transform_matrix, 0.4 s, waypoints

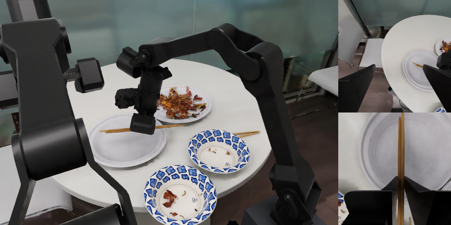R 384 0 78, 10 19 -98, 89 -47 0, 8. L 353 198 273, 73 0 -68, -2 -100 -2, 86. Camera -172 189 558, 72 -36 -59, -45 -90 0
right matrix: 0.454 0.885 0.100 0.384 0.864 -0.465 0.194 0.000 0.218 -0.002 -0.976 0.078; gripper: 0.008
left matrix: 0.681 -0.016 0.732 0.353 -0.028 -1.000 0.003 0.198 0.732 -0.022 -0.681 0.273; gripper: 0.086

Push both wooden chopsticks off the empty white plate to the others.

right matrix: 0.394 0.917 0.070 0.396 0.893 -0.399 0.208 -0.137 0.219 -0.020 -0.976 0.066; gripper: 0.003
